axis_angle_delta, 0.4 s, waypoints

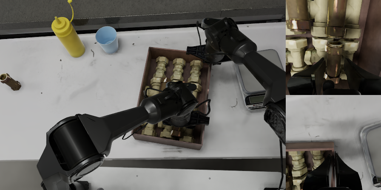R 413 -122 75, 17 -2 -98, -15 -99 0, 4. L 211 -19 56, 1 -1 -100, -16 -99 1, 38. Camera 4 1 845, 35 11 -93, 4 -99 -11

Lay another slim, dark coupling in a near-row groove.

right position: 0.0 0.0 0.0; rotation: -0.50 -0.70 0.51 0.1; gripper: 0.0
left position: 0.5 0.2 5.2; rotation: -0.92 -0.34 0.18 2.4; gripper: 3.7
